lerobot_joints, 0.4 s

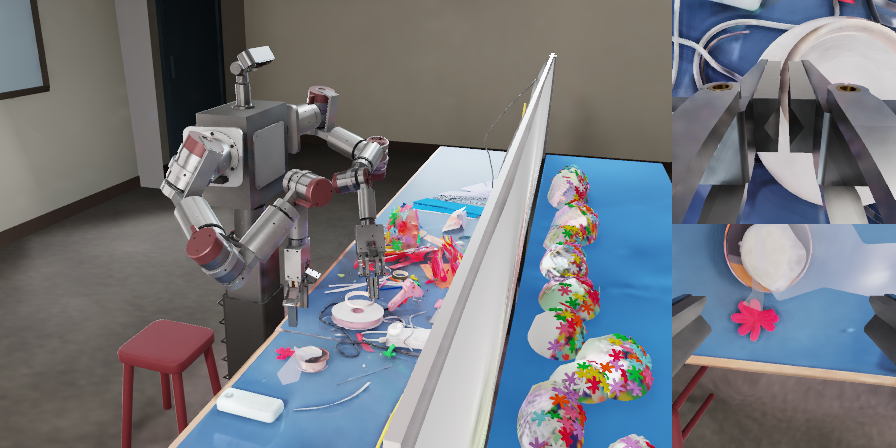R joints 152 -36 -116 -107 87 129 52, 290 -415 138, 0 0 -100, 12 -99 0, 81. L joints 11 100 7 -63 -64 48 -35, 397 -118 83, 24 -48 -84, -90 -43 -1, 4. Camera 842 -1681 888, -32 88 -34, 94 34 0
{"right_j1.pos": 151.7, "right_j2.pos": -35.9, "right_j3.pos": -115.5, "right_j4.pos": -107.0, "right_j5.pos": 86.9, "right_j6.pos": 129.1, "right_j7.pos": 52.3, "right_grip.pos": 99, "left_j1.pos": 10.9, "left_j2.pos": 100.2, "left_j3.pos": 6.8, "left_j4.pos": -62.7, "left_j5.pos": -63.8, "left_j6.pos": 48.2, "left_j7.pos": -34.8, "left_grip.pos": 5}

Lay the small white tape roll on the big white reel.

{"right_j1.pos": 151.7, "right_j2.pos": -35.9, "right_j3.pos": -115.5, "right_j4.pos": -107.0, "right_j5.pos": 86.9, "right_j6.pos": 129.1, "right_j7.pos": 52.3, "right_grip.pos": 100, "left_j1.pos": 13.4, "left_j2.pos": 100.8, "left_j3.pos": 8.5, "left_j4.pos": -60.4, "left_j5.pos": -63.0, "left_j6.pos": 45.5, "left_j7.pos": -34.0, "left_grip.pos": 0}
